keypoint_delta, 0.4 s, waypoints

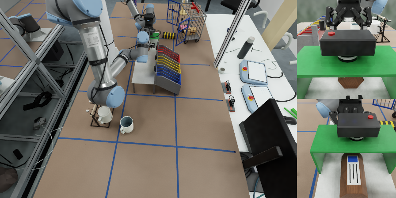R -20 798 1087, 6 73 68, 100 0 -8, 78. L -9 834 1273, -8 46 -88, -100 0 8, 16. Camera 1007, 0 82 57, 100 0 0

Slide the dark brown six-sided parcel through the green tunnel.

R502544540505494506496494507 L529390528497530520487530518
